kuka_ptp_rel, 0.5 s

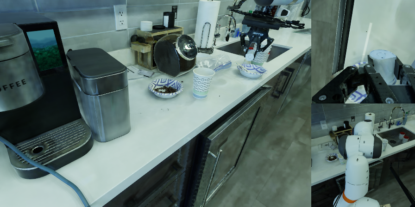R joints -21 19 2 -104 -1 127 45, 619 -214 139, 6 -2 -100, 90 44 4, 34. Camera 91 566 404, 74 -40 -55, -46 -89 2

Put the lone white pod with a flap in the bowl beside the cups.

PTP_REL {A1 -1.69, A2 10.81, A3 -3.37, A4 15.48, A5 0.93, A6 -6.54, A7 8.74}
GRIP(0.0)
